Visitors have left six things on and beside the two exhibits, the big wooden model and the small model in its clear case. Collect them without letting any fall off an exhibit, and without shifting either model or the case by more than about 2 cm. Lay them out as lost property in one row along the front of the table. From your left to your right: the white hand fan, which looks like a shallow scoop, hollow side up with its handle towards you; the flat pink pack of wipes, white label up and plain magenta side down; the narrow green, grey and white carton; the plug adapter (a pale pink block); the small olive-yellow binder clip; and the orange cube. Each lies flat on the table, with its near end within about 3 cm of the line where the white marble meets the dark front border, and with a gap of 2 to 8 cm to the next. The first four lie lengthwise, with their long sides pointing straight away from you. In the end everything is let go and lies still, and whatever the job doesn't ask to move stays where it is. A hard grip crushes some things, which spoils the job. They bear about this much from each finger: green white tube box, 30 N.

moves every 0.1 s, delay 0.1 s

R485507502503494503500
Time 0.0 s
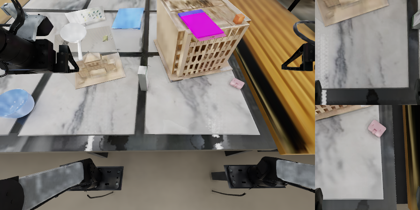C560 R610566324498587550600501502098 L431568317498589545600501503098

R470514504507488507500
R449521507512481512500
R436522508516476515500
R427526511516473518500
R423530513515472520500
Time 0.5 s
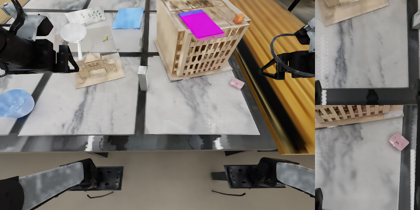C560 R597575329480578559597508521098 L431568317498589545600501503098

R422536514513471520500
R422541512510471520500
R425537508509471520500
R427535506508471519500
R431532506507472517495
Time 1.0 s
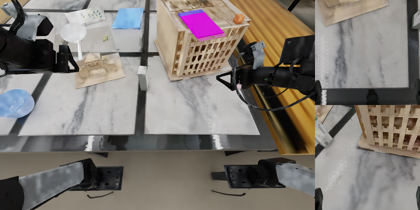C560 R567591340443554561579517559098 L431568317498589545600501503098

R433529507507472516495
R434522515509472516500
R433516520511472516500
R433522521511471516500
R432523523512471516500
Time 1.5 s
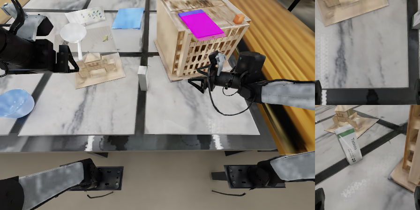C560 R540603350415529545550515585094 L431568317498589545600501503098

R433529522512471515495
R435535520512471514495
R439531517511473512500
R444526515509476511500
R452510508506483508500
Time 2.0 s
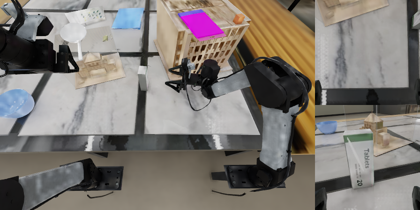C560 R513619362402505517517503598090 L431568317498589545600501503098

R458500502502489504500
R473493498501494502500
R484491500501496502500
R494496502
R496497503
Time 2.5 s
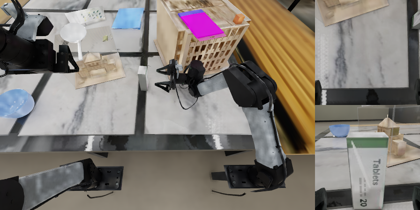C560 R501621362400499506506500600090 L431568317498589545600501503098

R497499503
R497499503
R497498502
R497498502
R497498502
R497498503
R497498502
R497498503
R497498502
R497498502
R486499503
R474500504501500501500
R463500504
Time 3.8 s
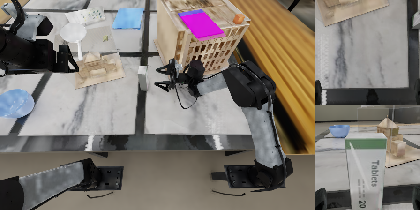C560 R500621362400499505506500600090 L431568317498589545600501503098

R458501503
R463500505501501501495
R470499508501502501495
R478498509501503501494
R481498508501503501500
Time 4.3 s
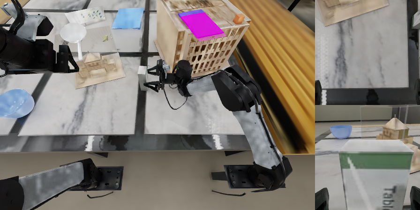C560 R487622361400499503503500600085 L431568317498589545600501503098

R488498506500503500493
R493499505500502500493
R496498504500502500493
R497497504501502501493
R497497504501501501493
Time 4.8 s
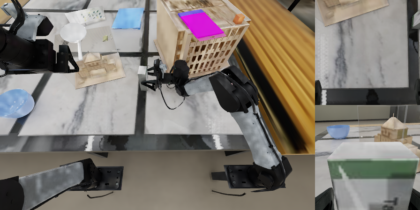C560 R484622362400500505505501600072 L431568317498589545600501503098

R497498503501501501493
R497498503501501501493
R497498503501501500493
R497498503501501500493
R497497503501501501493
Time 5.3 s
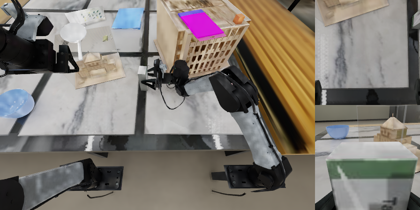C560 R484622362400500505505501600060 L431568317498589545600501503098

R497497503501501501493
R497497503501501501493
R497497503501501501493
R497497503501501501493
R497497503501501501493
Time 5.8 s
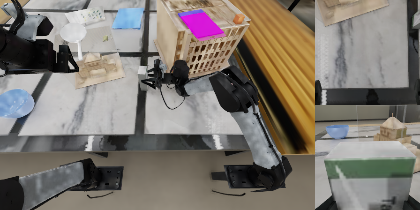C560 R484622362400500506506501600052 L431568317498589545600501503098

R497497503501501501495
R497497503501501501506
R497487502
R498477500
R498463498500501500500
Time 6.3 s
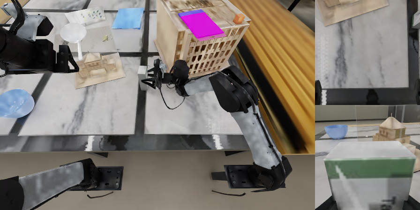C560 R484622363400500507507501600052 L431568317498589545600501503098

R498448496500501499500
R501446488494507495500
R504448481490512491500
R505459476487517488500
R506471477486519486500
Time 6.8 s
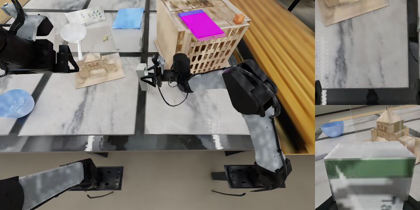C560 R484616359402514513515516598052 L431568317498589545600501503098

R510483478484521485500
R514490479483522484500
R515488481484523484500
R514482482485523485500
R513478483486523486500
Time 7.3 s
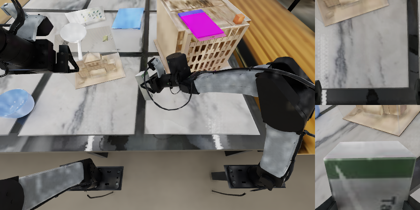C560 R489618346419551527548533581052 L431568317498589545600501503098

R512476483486523487500
R511477485486524487500
R509475486487524488500
R509479485487524487500
R509484484486524486500
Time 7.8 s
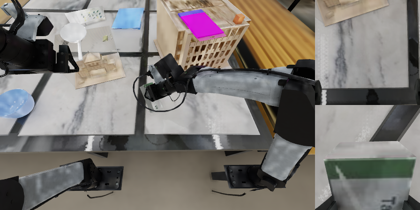C560 R496623334449582526577531555052 L431568317498589545600501503098

R508487483485525486500
R508495483484525486500
R510505480483525484500
R511507478483525483500
R508511476483524484500
